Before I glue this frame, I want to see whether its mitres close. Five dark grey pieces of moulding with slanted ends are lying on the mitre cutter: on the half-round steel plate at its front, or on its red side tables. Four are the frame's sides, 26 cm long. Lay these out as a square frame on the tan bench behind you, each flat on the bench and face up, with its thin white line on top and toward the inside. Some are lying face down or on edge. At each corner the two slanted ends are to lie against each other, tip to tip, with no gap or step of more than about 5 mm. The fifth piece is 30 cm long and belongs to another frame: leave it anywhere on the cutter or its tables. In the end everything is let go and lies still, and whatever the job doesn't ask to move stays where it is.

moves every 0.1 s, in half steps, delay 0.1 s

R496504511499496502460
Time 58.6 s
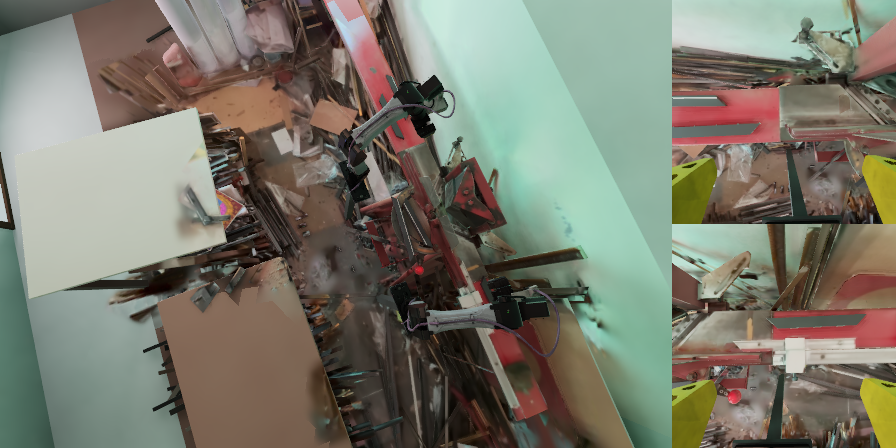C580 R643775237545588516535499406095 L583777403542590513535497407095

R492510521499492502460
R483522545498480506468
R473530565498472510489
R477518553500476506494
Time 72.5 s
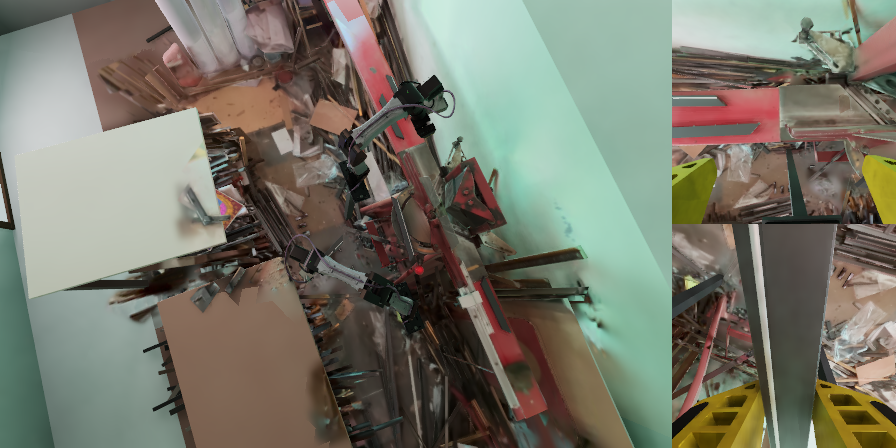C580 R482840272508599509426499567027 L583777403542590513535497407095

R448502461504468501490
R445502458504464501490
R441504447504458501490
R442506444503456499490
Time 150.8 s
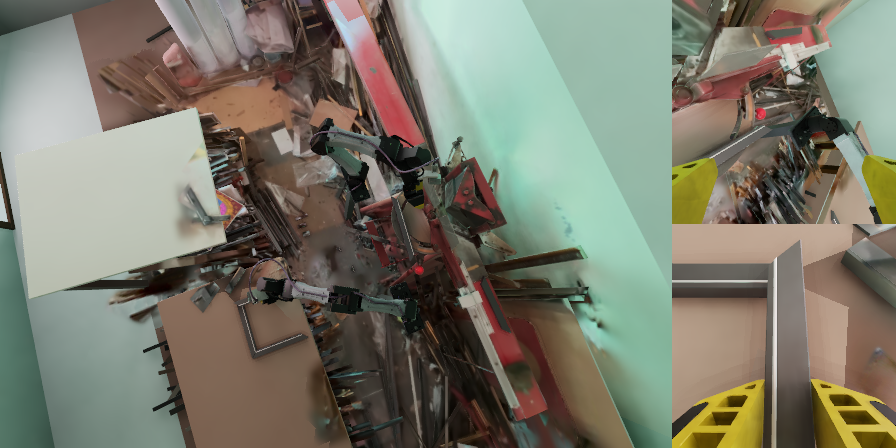C580 R411863235432570476465499594027 L579783325547553429481428433094

R512528502501502492490
R512526502501502492490
R513526501499502491490
R513524499499502491490
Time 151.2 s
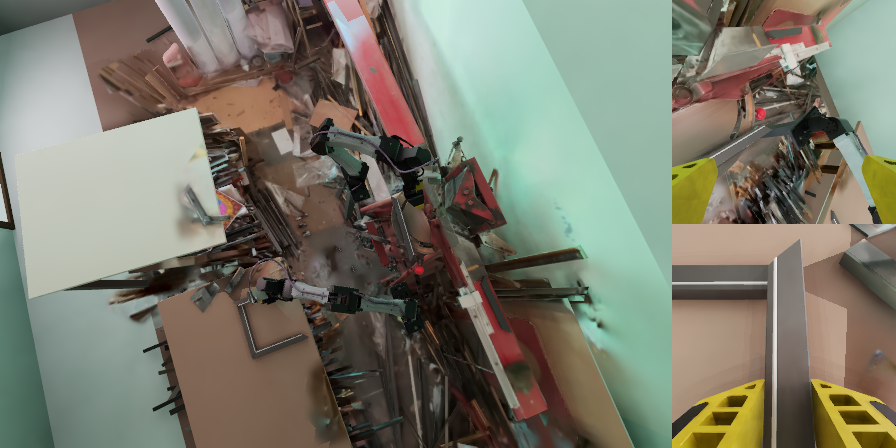C580 R410863236432569476466499594027 L579783325547553429481428433094

R513524499499500491490
R515524499501500492490
R515524499501500492490
R515524499501500492490
R515524499501500492490
R515522499501500492490
R515522499501500492490
R513522499501500492490
R513520501500500494490
R513514501500500494490
R511510500500500494490
R511496500500500494490
R511484500500500494490
R513474505500500494490
R515466510500500494490
R519464524501500492490
R524464539501500492490
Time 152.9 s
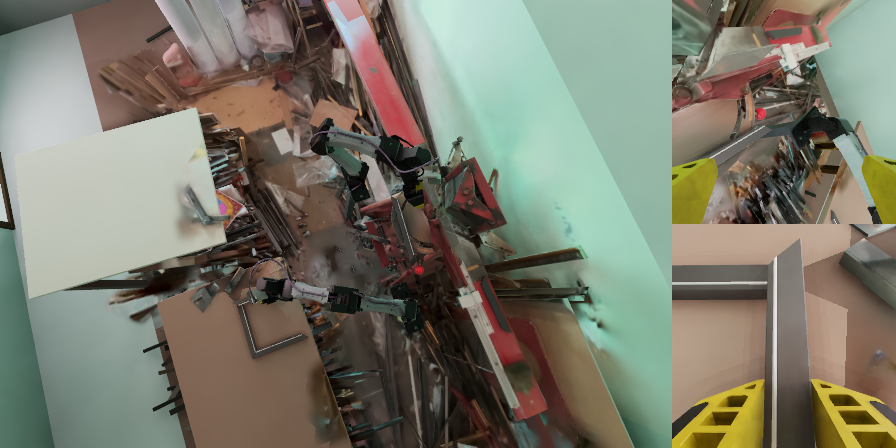C580 R410863235432569476466499594027 L579783325547553429481428433094

R521464534500500494490
R520472538
R518478541
R515478538
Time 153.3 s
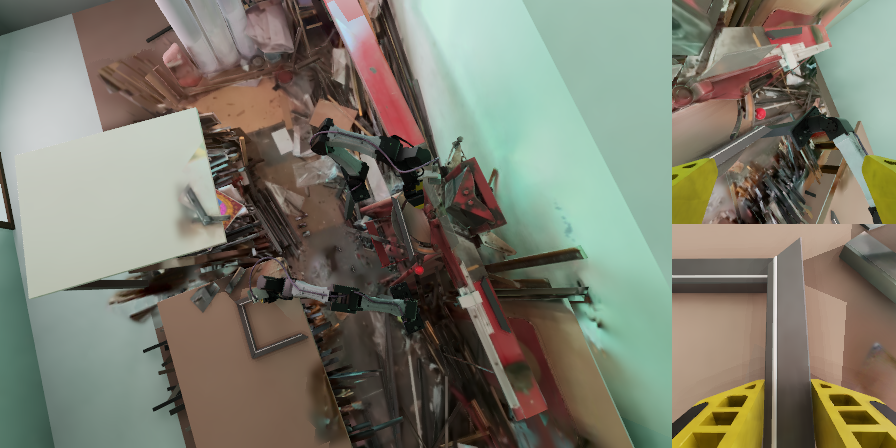C580 R412864237434571475465500594027 L579783325547553429481428433094

R510480530
R491464518501500509490
R491470514501500509490
R490474509501500509490
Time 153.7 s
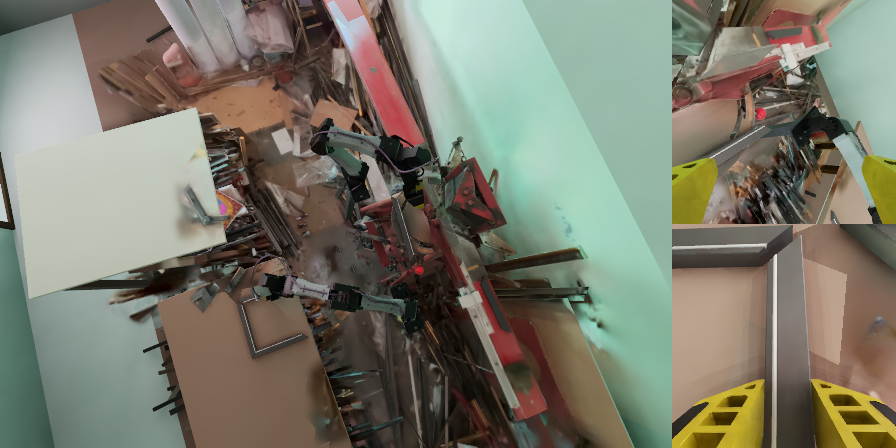C580 R415866239437574475465502594027 L579783325547553429481428433094

R492480505502500507490
R492480505502502507490
R491480507500502506490
R493482508500502506490
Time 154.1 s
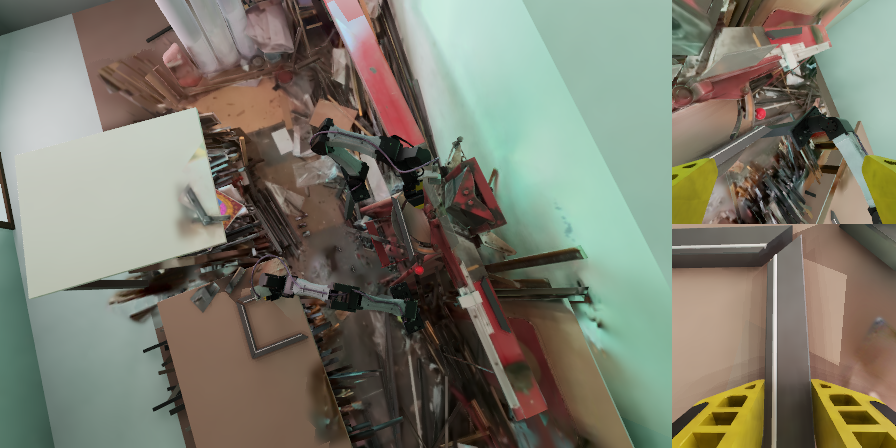C580 R415867239437573475465501594027 L579783325547553429481428433094

R493480508
R493480508
R493480508
R493480508
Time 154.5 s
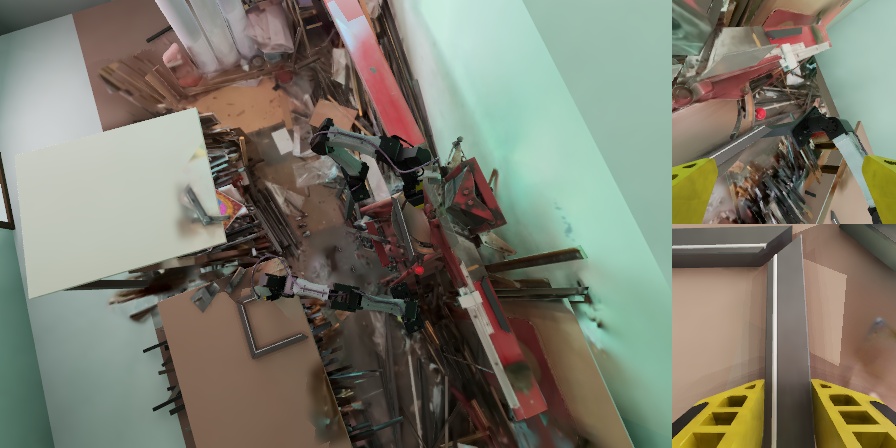C580 R415867239436573476465501594027 L579783325547553429481428433094

R493480508
R493480508
R493482506
R493482506
R494482504
R493482502
R493482502
R493482502
R493482502
R493482502
R493482502
R493482502
R493482502
R493482502
R493482502
R493482502
R493482502
R493482502
R493482502
R493482502
R493482502
R493482502
R493482502
R494482500
R494482500
R494480500
R493478502
R494474500
R494470498
R493470495
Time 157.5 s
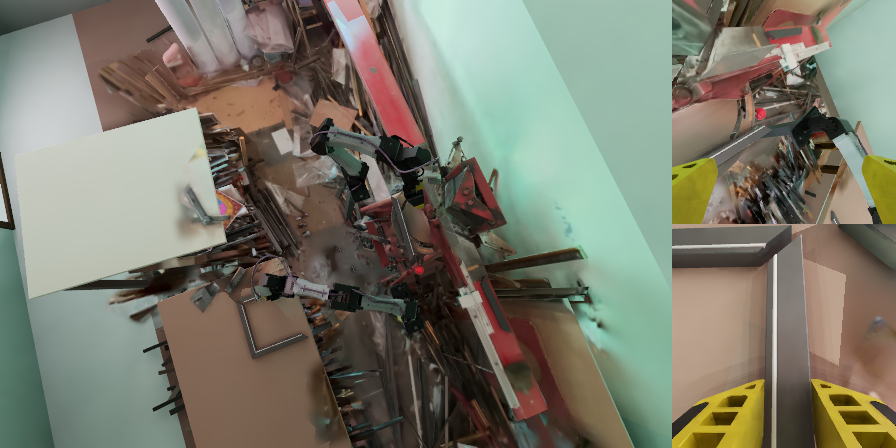C580 R415867239436573476466501594027 L579783325547553429481428433094

R492470493
R490470492
R490470492502496505490
R490470494502496505490
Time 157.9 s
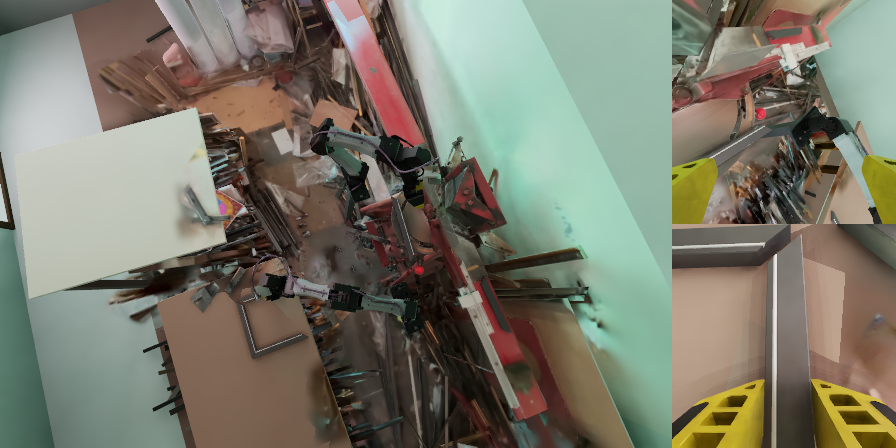C580 R415867239436573476466502594027 L579783325547553429481428433094

R490470494502496505490
R490470494502496505490
R490470494502496505490
R490470494502496505490
R490472494502496505490
R488472493502496507490
R487476495502498507490
R487476495501498509490
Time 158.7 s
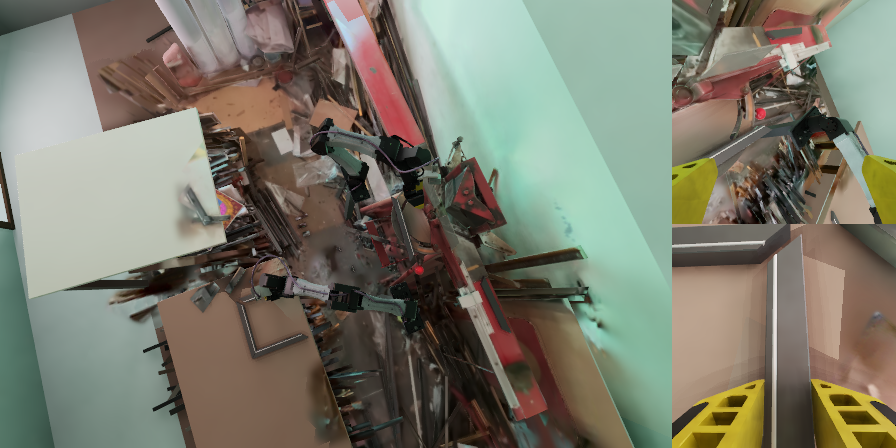C580 R416866239438574477467502594027 L579783325547553429481428433094

R487476495501496509490
R486478497501496509490
R486478497501498509490
R485480499501498509490
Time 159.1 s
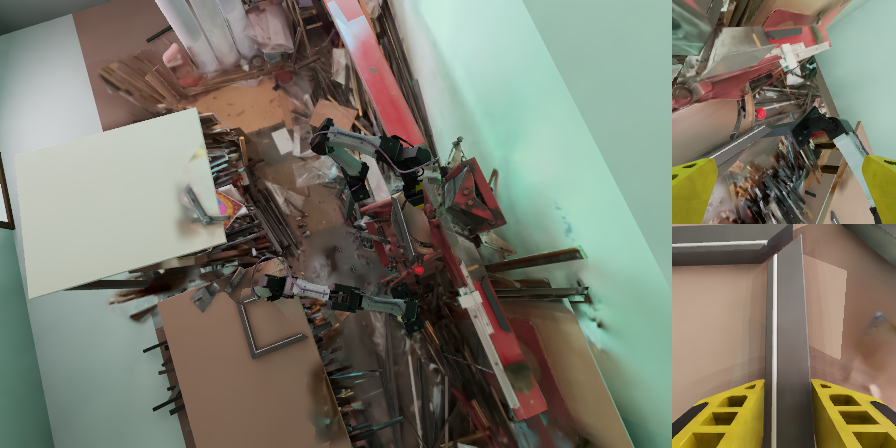C580 R416866238438575477466501594027 L579783325547553429481428433094

R485480499499498508490
R487482501499498508490
R489486502500500506490
R494492500
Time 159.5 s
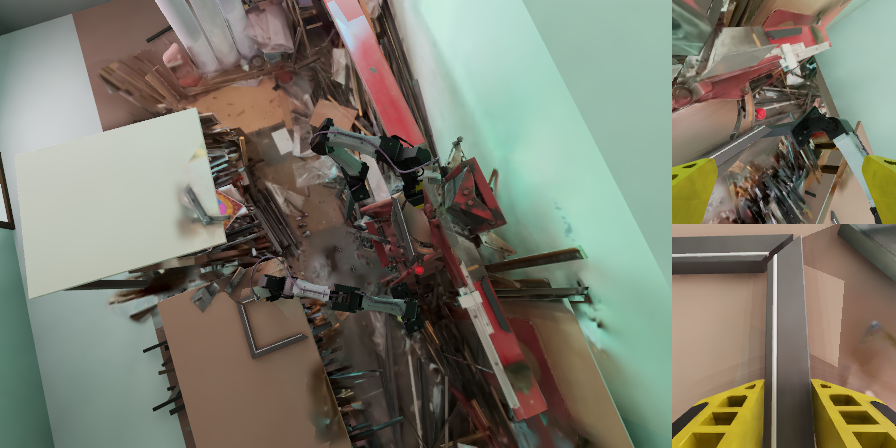C580 R415864238436573477466500594027 L579783325547553429481428433094

R497496501
hold
hold
hold
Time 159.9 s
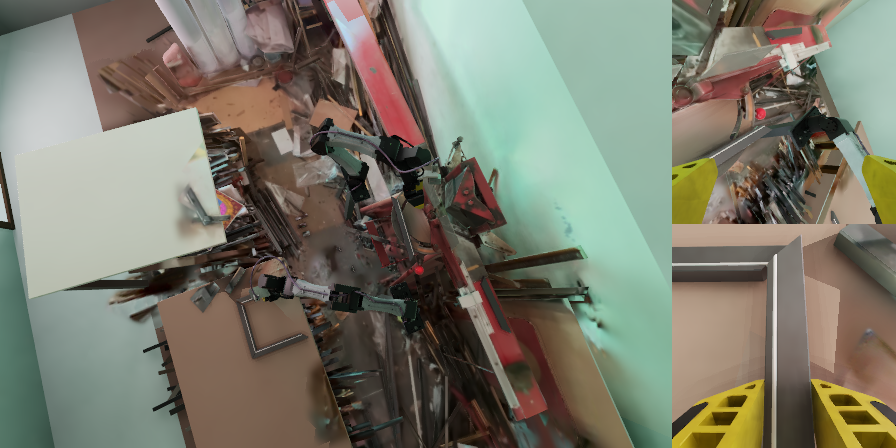C580 R414863238435572477466500594028 L579783325547553429481428433094

hold
R502504501
R500506500
R501508498
R499512497
R497516497500502500490
R498520495
R498522495501504498490
R500526494
R502528494
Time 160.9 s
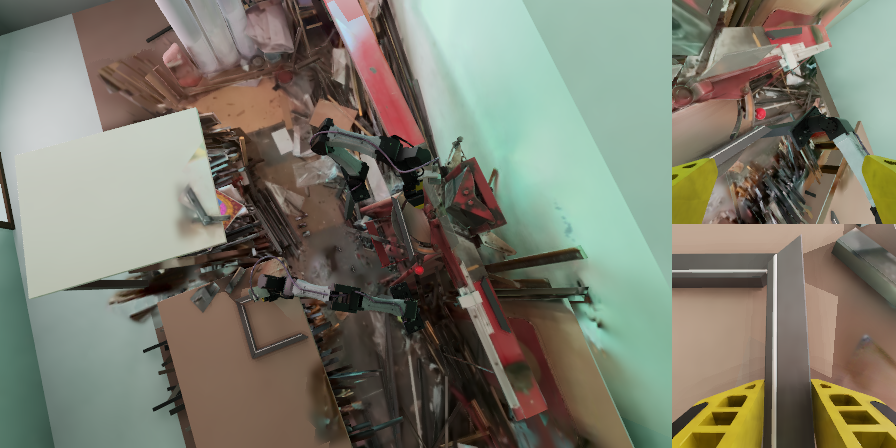C580 R413862238434571477465499594028 L579783325547553429481428433094

R503528497500504496490
R504528500500504496490
R506528502500506496490
R506530500500504494490
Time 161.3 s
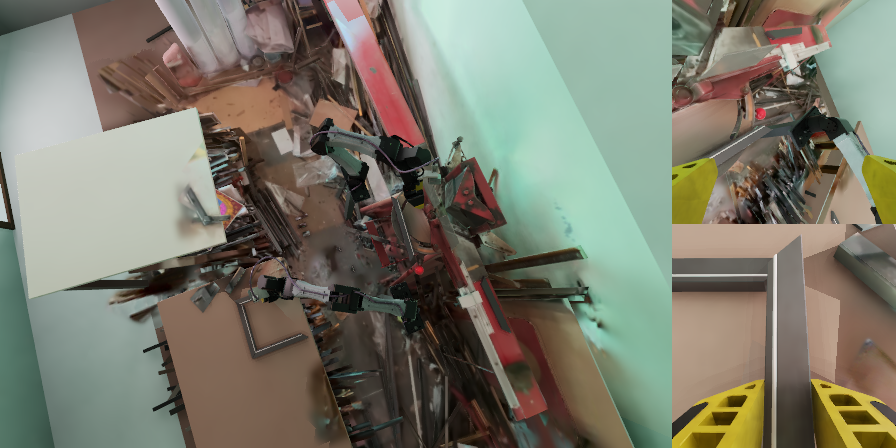C580 R412862238433570477466499594028 L579783325547553429481428433094

R508530501500504494490
R509530499500502494490
R509528499
R509528499
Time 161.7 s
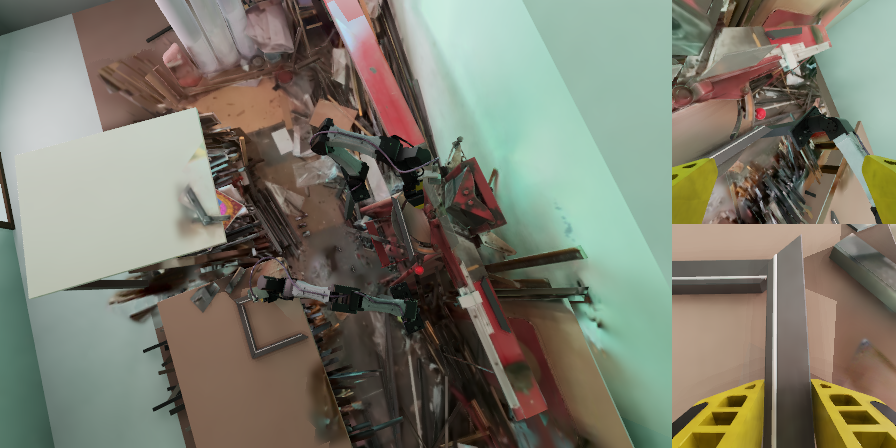C580 R412862238433571478468498595028 L579783325547553429481428433094

R509526499
R509522499
R507512498
R504504500
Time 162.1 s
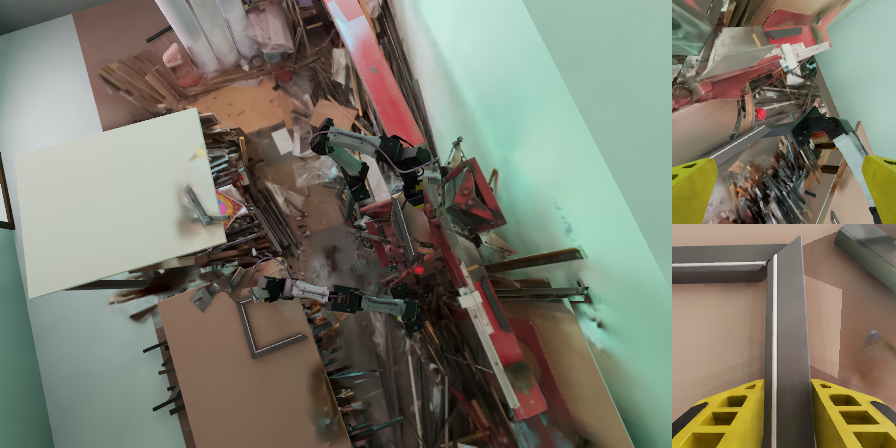C580 R413866238434572478468499595028 L579783325547553429481428433094

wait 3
R499498497
R498498495
R499496491
R498496489500498500490
R497498490
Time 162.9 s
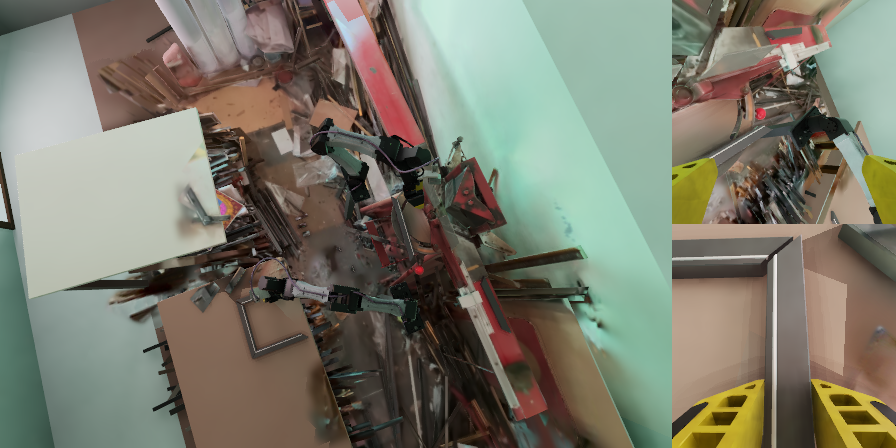C580 R414866237435573478467499594028 L579783325547553429481428433094

R498498493
R497500497
R498504499
R498506499
R498506499
R498508499
R498506499
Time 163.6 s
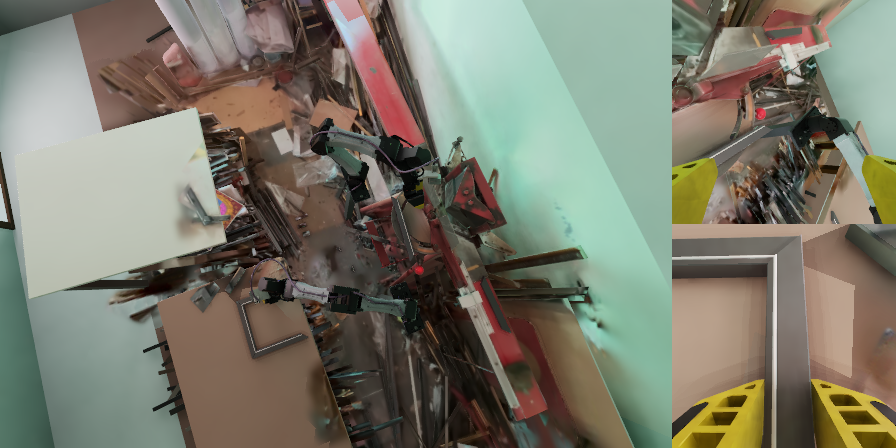C580 R414867236435572478467499594028 L579783325547553429481428433094

R498504499
R498504499
R498504499
R498504499
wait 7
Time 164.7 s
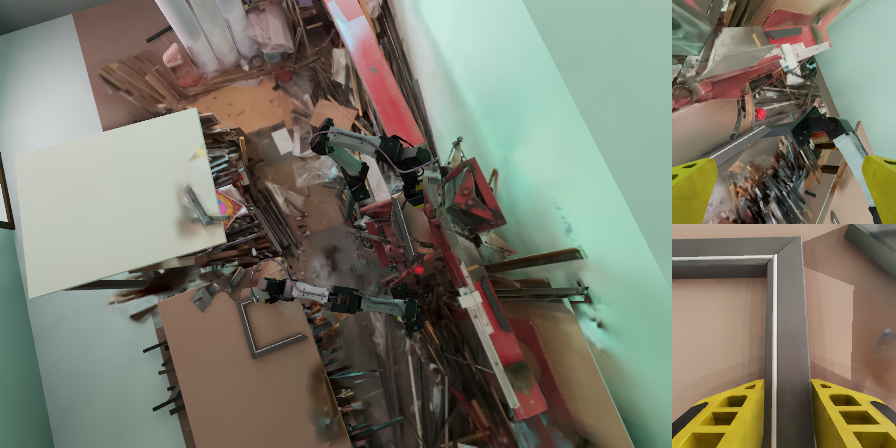C580 R413867236435572478467499594028 L579783325547553429481428433094

R501504498
R501504498
hold
hold
R503504499
hold
R503504499
R503504499
R503504499
R503504499
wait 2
R503502499500498500540
R503502499500498500540
R503500499500498500538
R504496500501500498508
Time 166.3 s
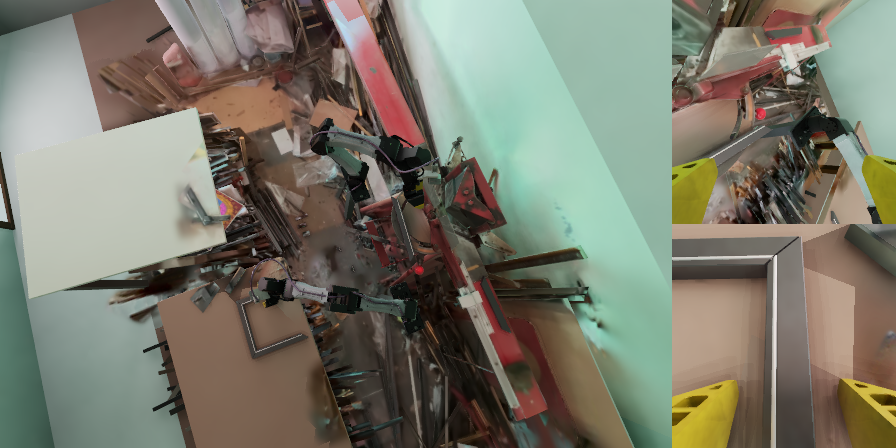C580 R413867236434571477467499594069 L579783325547553429481428433094

R506490500
R506484500
R512466502
R518448505
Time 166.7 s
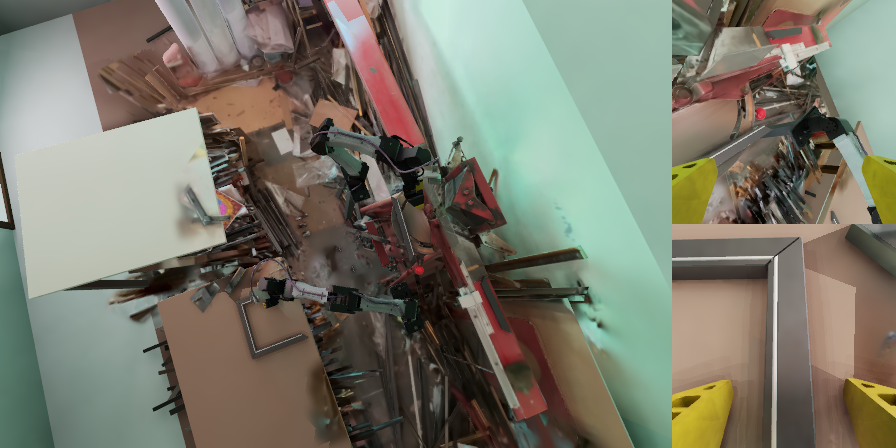C580 R413867236434571477467499594072 L579783325547553429481428433094

R531424510
R539398517
R540374524
R535350531503500510500
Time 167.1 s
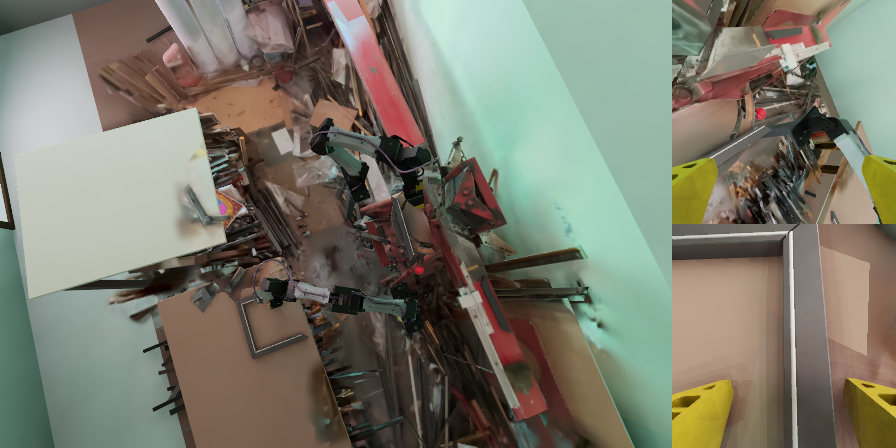C580 R421866234440576476466503594072 L579783325547553429481428433094

R515364529503500514500
R508380531503502514500
R506404528504502512500
R509428521503502508500
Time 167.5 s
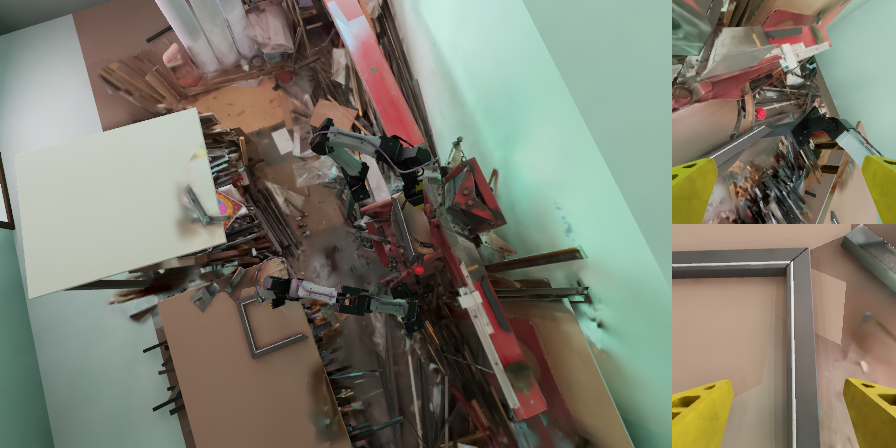C580 R423854236438574476466502594072 L579783325547553429481428433094

R504432517503502510500
R495430518502502511500
R493426519503502514500
R488422519503502514500
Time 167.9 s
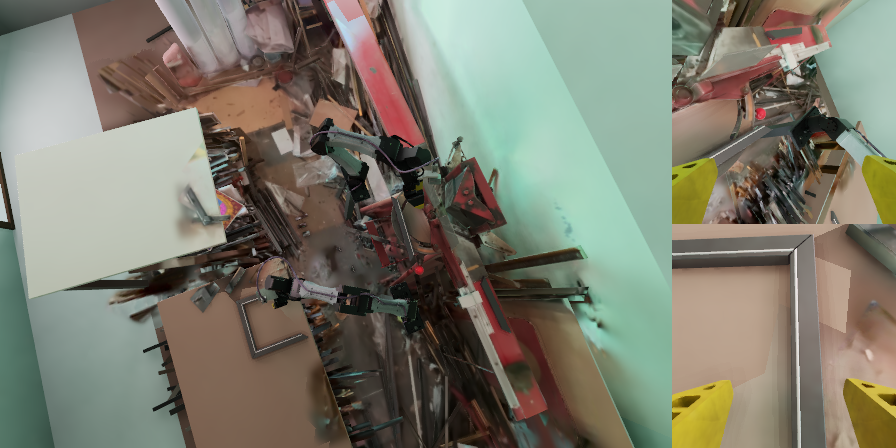C580 R425856236440576476465503594072 L579783325547553429481428433094

R488422519503502514500
R487426518503502514500
R489442513502500511500
R493468506502500507500
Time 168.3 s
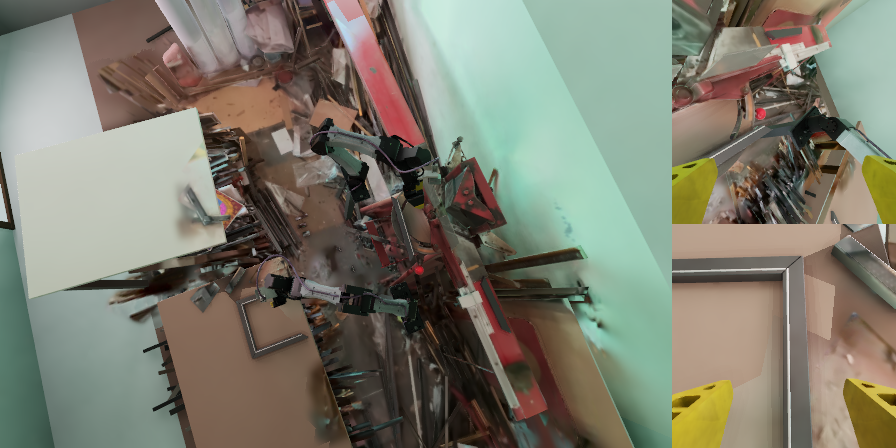C580 R424848238436573477466500594072 L579783325547553429481428433094

R498494499
R499506497
R499508497
R498508499
R498508499
R500506500
R500506500
R499506502
R499506502
R500506500
R498506499
R498506499
R499506502
R499506502
R499506502
R498506499
R506500511501502498500
R513494522
R529482541502506494475
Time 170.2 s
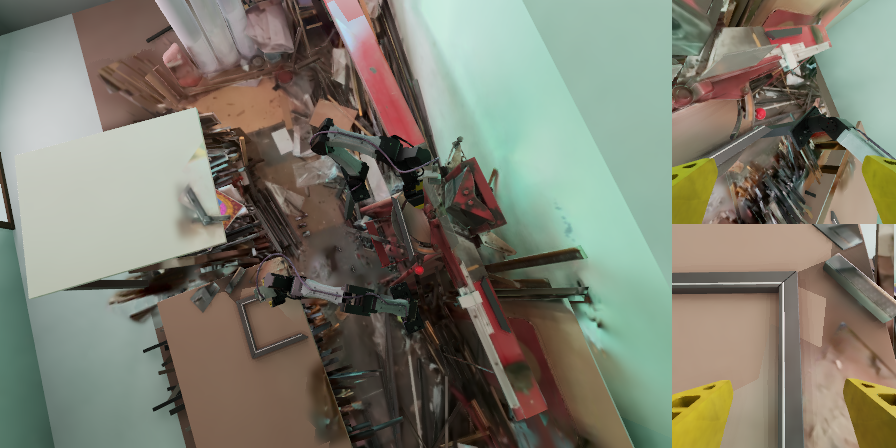C580 R424845239434572477466499594072 L579783325547553429481428433094

R546470560503510493475
R549466557501510492486
R558452556502510494500
R560438551504508495500
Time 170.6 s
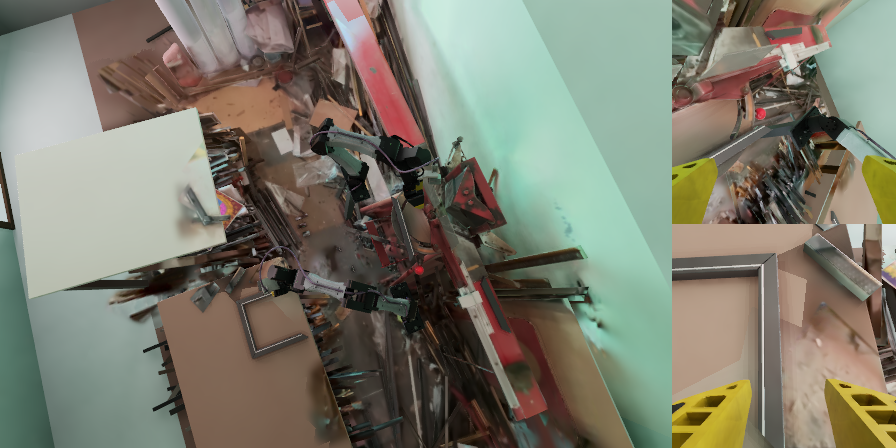C580 R429845249436574481472500596048 L579783325547553429481428433094

R568434552504508495500
R557442541502506494500
R563448543502508494500
R570456542501508492500
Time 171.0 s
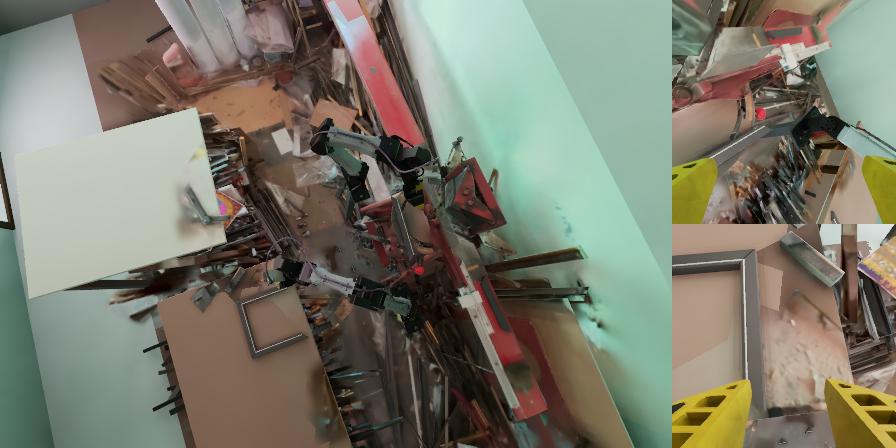C580 R435838257435575485475498597048 L579783325547553429481428433094

R582456542500510489500
R570458535501508492500
R571454533500508494500
R578456530501508492500
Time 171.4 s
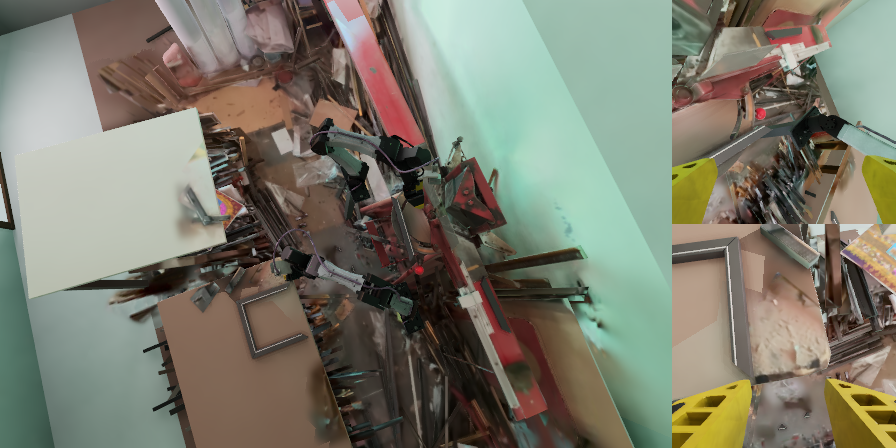C580 R443834265437577489481499598048 L579783325547553429481428433094

R589458532502508490500
R576462525501506492500
R578460526501508492500
R584464521499508491500
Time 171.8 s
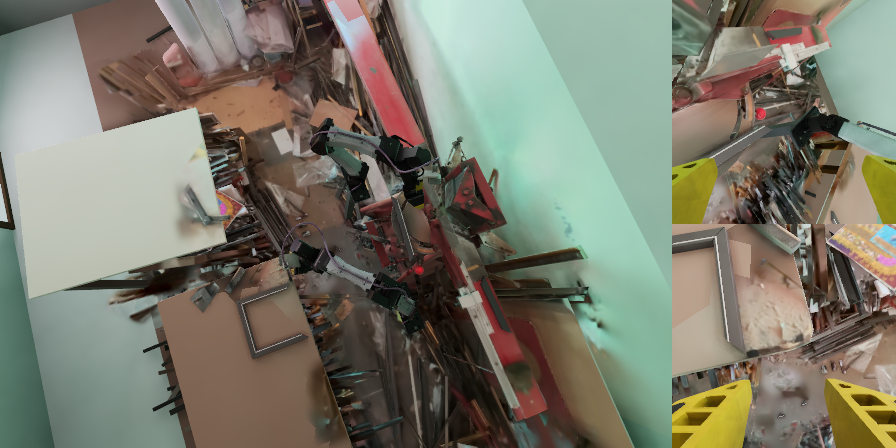C580 R454828272438578493486498599048 L579783325547553429481428433094

R597464520498510489500
R583468517499508491500
R585466513499508491500
R589470508499508491500
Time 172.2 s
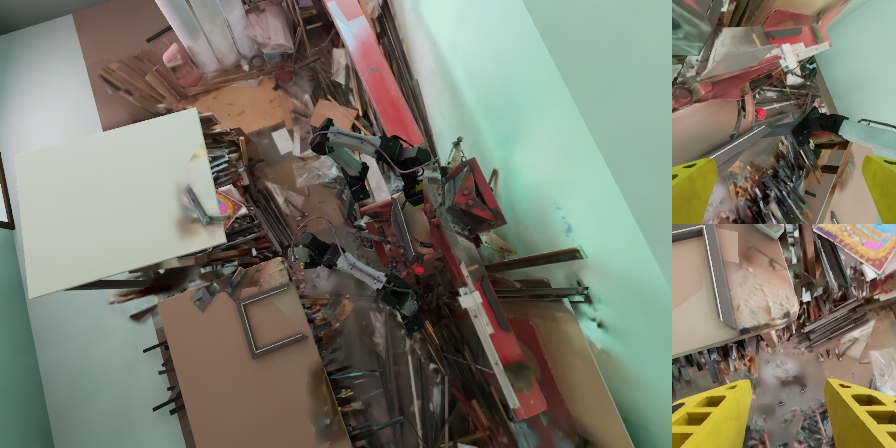C580 R463824277440580496491498600048 L579783325547553429481428433094

R602472509498510489500
R588474506498508489500
R588474504497508490500
R593478497498508489500
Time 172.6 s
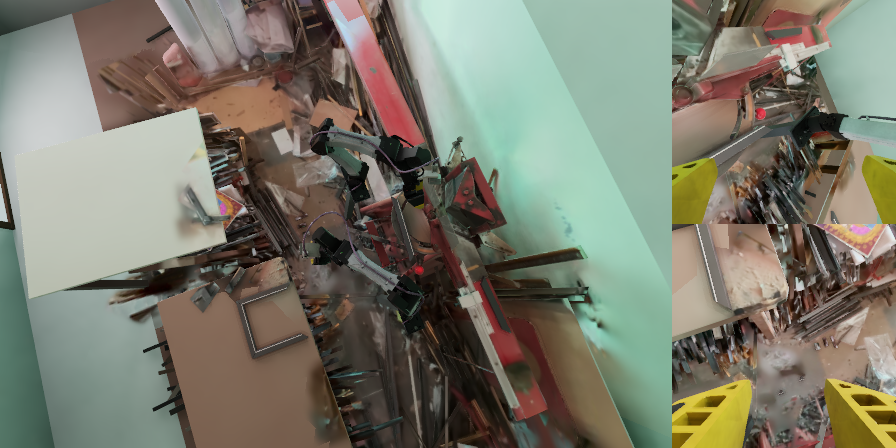C580 R475819281442581500497498600048 L579783325547553429481428433094

R608482492496510488500
R591482492495508490500
R592482490497508490500
R594486484496508488500
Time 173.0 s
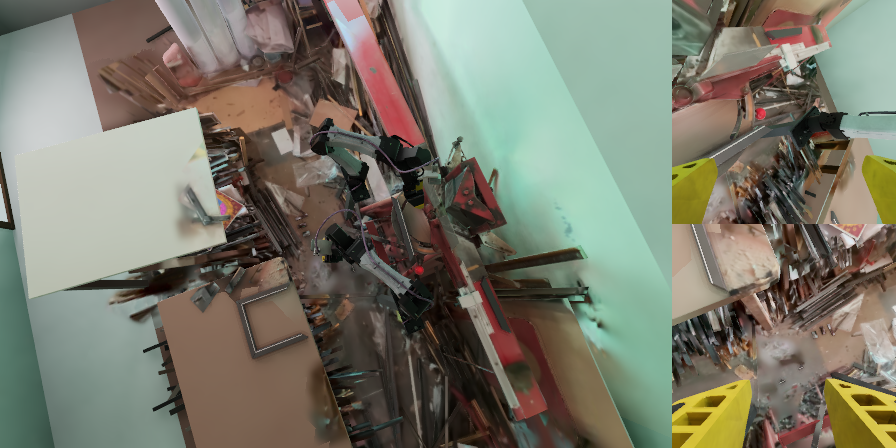C580 R487816283444583503502499600048 L579783325547553429481428433094

R607490477494510487500
R591490479494510489500
R591490475495510490500
R595494470494510487500
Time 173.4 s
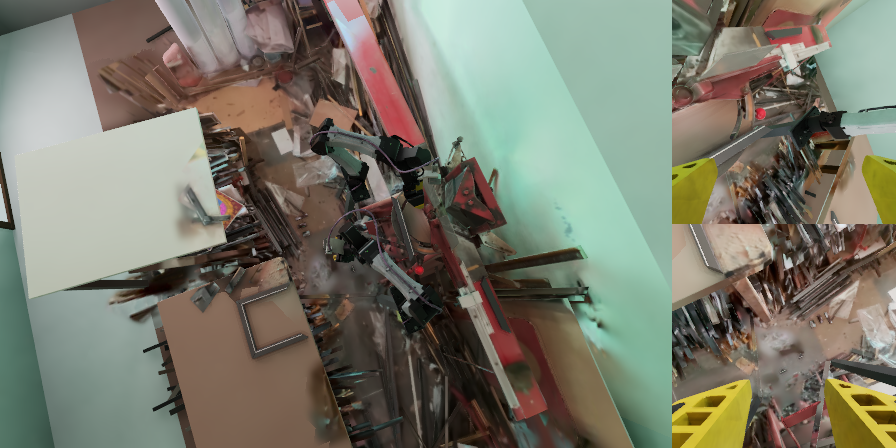C580 R500814283447584505508499600048 L579783325547553429481428433094

R606498463492510486500
R591498468494508487500
R590500461492508488500
R592506454492510488500
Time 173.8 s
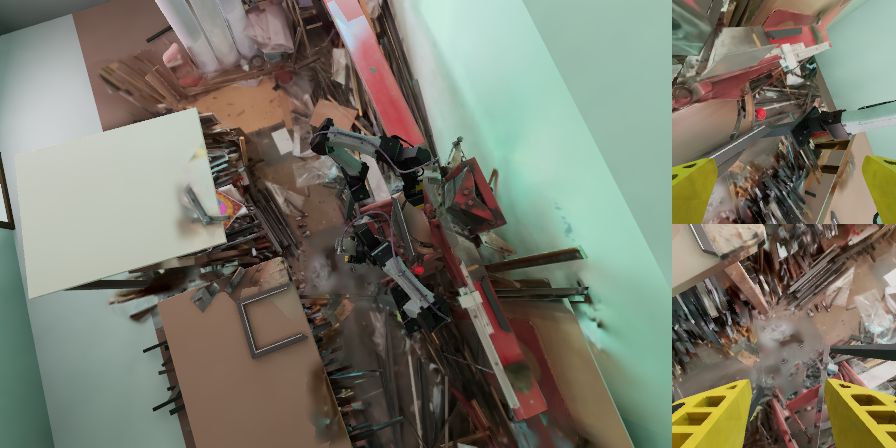C580 R511812281449586507514500599048 L579783325547553429481428433094

R604510447488512487500
R587506452490510488500
R582506448490508488500
R583514440490510488500
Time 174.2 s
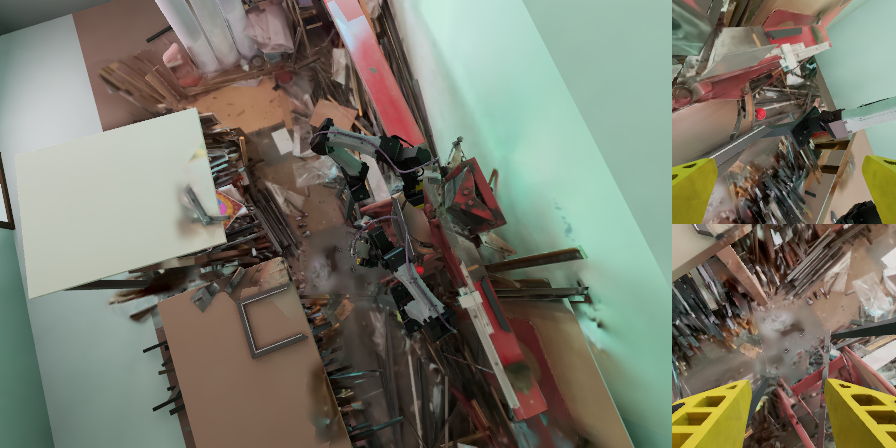C580 R524811278452587509521501598048 L579783325547553429481428433094

R595520429488512487500
R581516439489510489500
R576518435487510489500
R576524430485510488500
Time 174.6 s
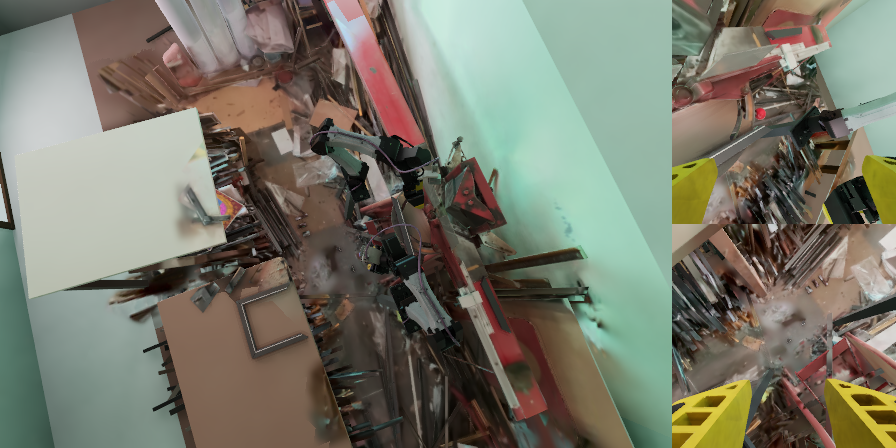C580 R535812272455589511527502596048 L579783325547553429481428433094

R585530419483514487500
R568524429485510490500
R570524439485514488500
R579526449485520488500
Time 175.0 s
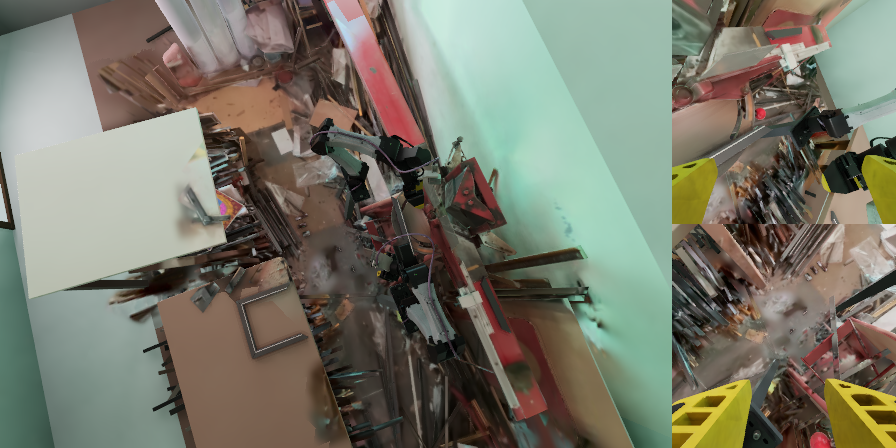C580 R545813265458590512535503594048 L579783325547553429481428433094

R576528452485520488500
R578522463486522486500
R579516477488522487500
R581514484488524487500
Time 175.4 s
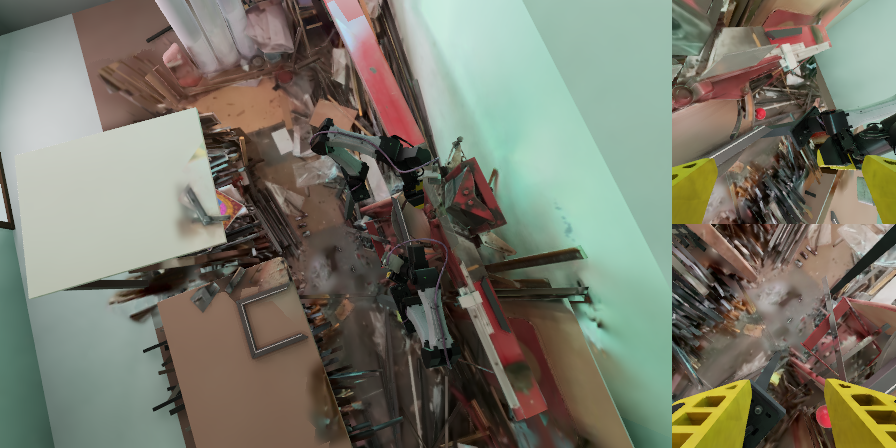C580 R557815265465592517550503587048 L579783325547553429481428433094

R585510485488524487500
R582504486487522489500
R585498490489522489500
R563496487490514492500
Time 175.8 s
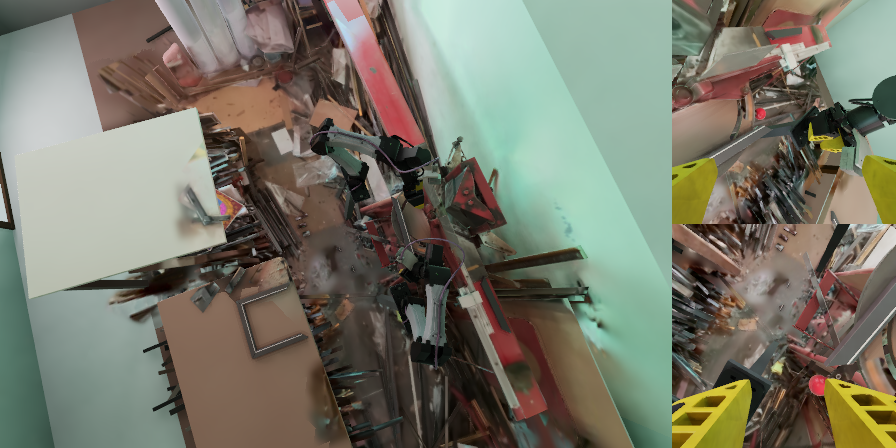C580 R570816267472594519563503578048 L579783325547553429481428433094

R560496478490514492500
R563496470490516494500
R579496466488524493500
R560496467489516496500
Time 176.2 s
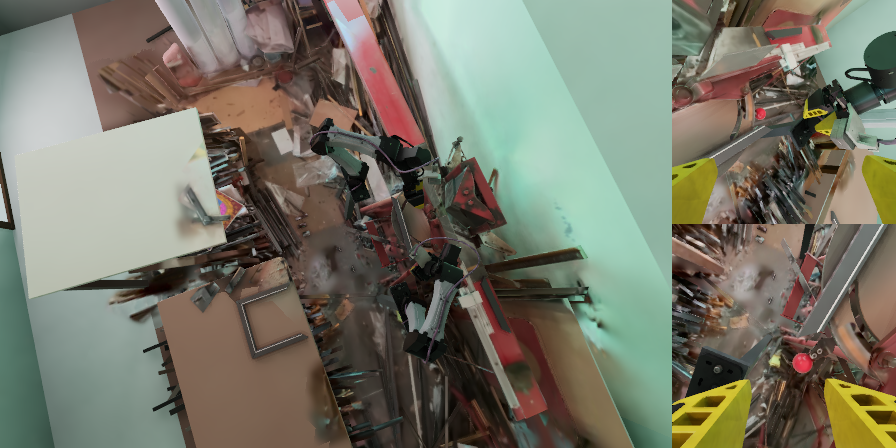C580 R583816268478595522573501568048 L579783325547553429481428433094

R553496462489512496500
R555494457488514498500
R568494451485520499500
R549494457487514499500
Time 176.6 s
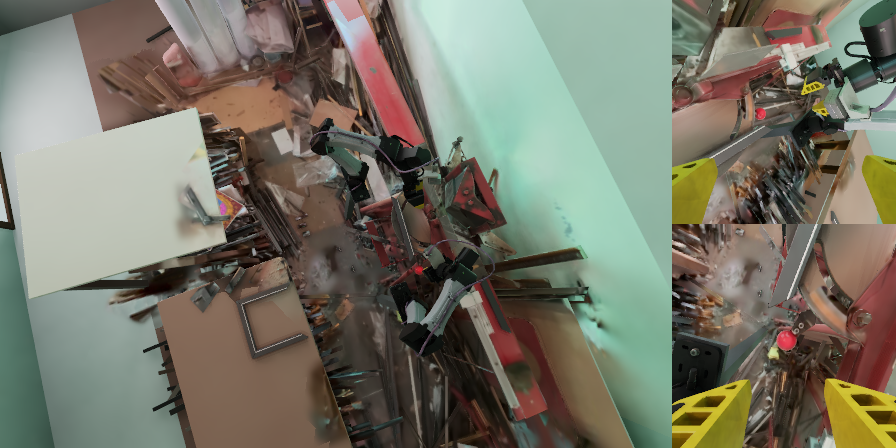C580 R597815265485596523583499556048 L579783325547553429481428433094

R545494460487508501500
R548492458489506502500
R563490458489510502500
R540492462489506502500
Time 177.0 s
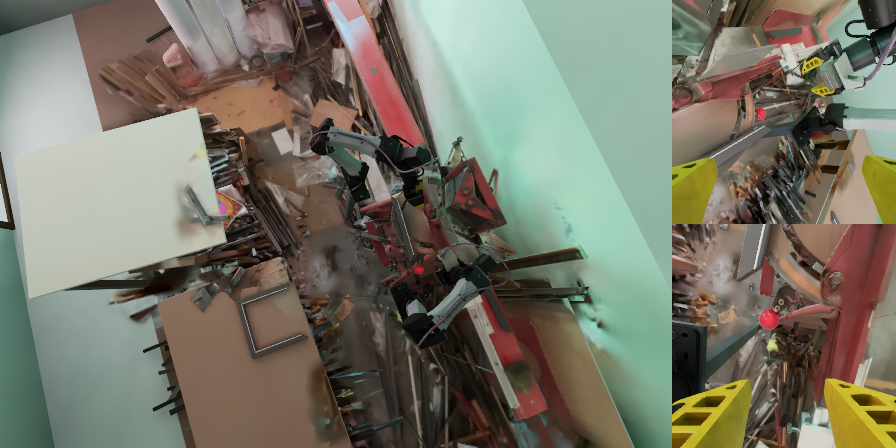C580 R610814261489597522588499548048 L579783325547553429481428433094

R538492467490502503500
R542492469490500503500
R560492467492502505500
R543494471492500505500
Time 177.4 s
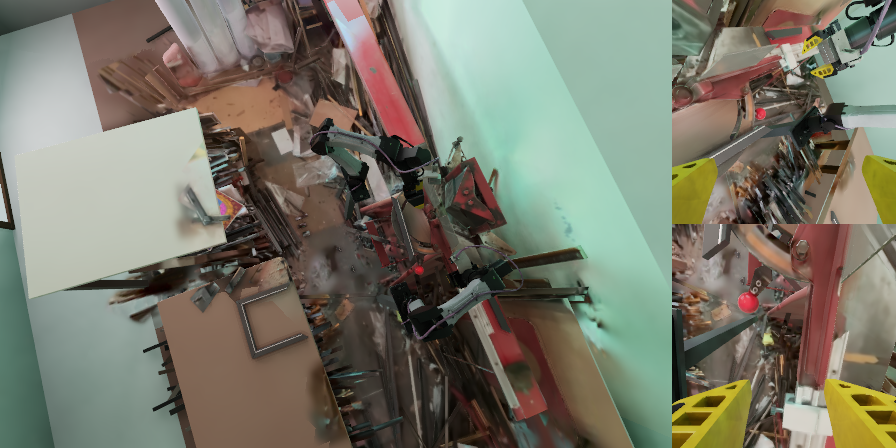C580 R619813259491597521589498545048 L579783325547553429481428433094

R540498468492498505500
R541498464492498505500
R555500461492500505500
R540500464491500507500
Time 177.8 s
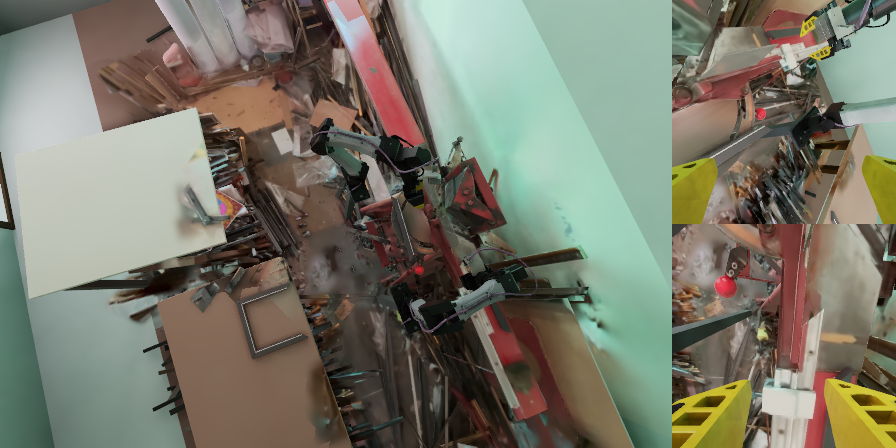C580 R631813257493598521590497543048 L579783325547553429481428433094

R536504462493498508500
R538504457493498508500
R549506450493500508500
R532508455493500508500
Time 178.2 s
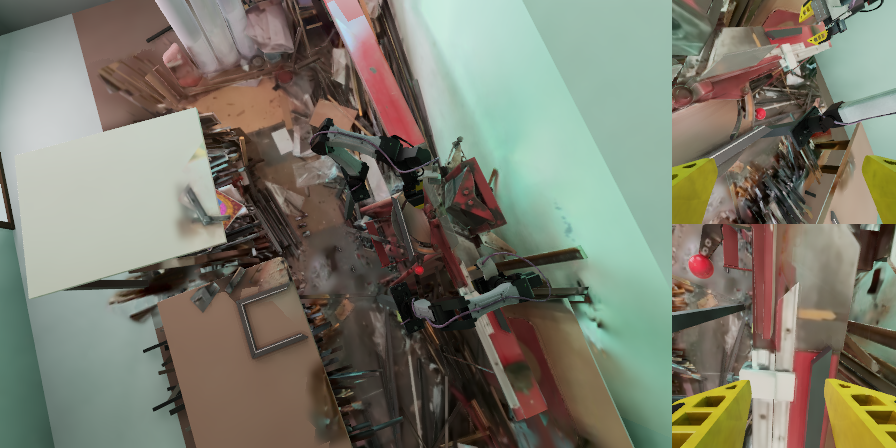C580 R643814252495598520591497542048 L579783325547553429481428433094

R524510454495498509500
R526512450495498509500
R539514442495500509500
R527514451494500510500
